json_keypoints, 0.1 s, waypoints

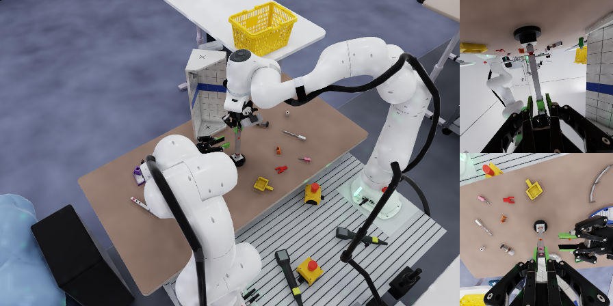R 429 12 211, 0 0 -100, 11 99 0, 19. L 435 77 163, -9 -99 -6, 100 -9 1, 36. Camera -274 578 1171, 50 -38 -78, -60 -80 0
{"right": {"points": [429.3, 12.3, 330.7, 426.7, -7.0, 210.7, 430.9, 31.7, 210.7]}, "left": {"points": [445.5, 196.1, 170.5, 463.2, 74.3, 163.4, 407.2, 79.2, 162.9]}}

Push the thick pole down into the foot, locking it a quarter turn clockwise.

{"right": {"points": [429.3, 12.9, 324.0, 428.8, 2.6, 204.0, 431.0, 22.5, 203.9]}, "left": {"points": [445.9, 196.1, 171.2, 463.3, 74.3, 163.9, 407.3, 79.2, 163.5]}}
